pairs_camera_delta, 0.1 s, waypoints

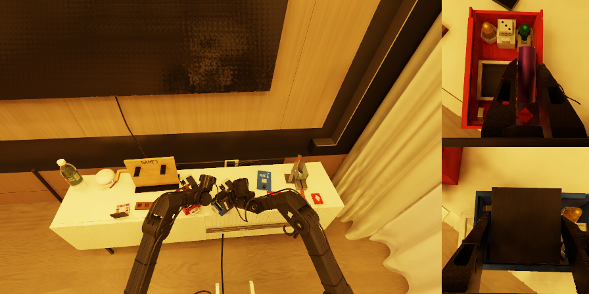R 18 243 1019, -49 6 87, 76 -44 47, 62. L -148 227 1032, -44 7 89, 80 -42 43, 16. Camera 965, 1 -71 -71

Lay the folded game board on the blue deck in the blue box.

R: position x=+2 y=+8 z=+3 rotation rx=-2.3 ry=+1.0 rz=-1.3 grip=-16 | L: position x=+6 y=-8 z=-19 rotation rx=+0.3 ry=+0.1 rz=-0.1 grip=-16
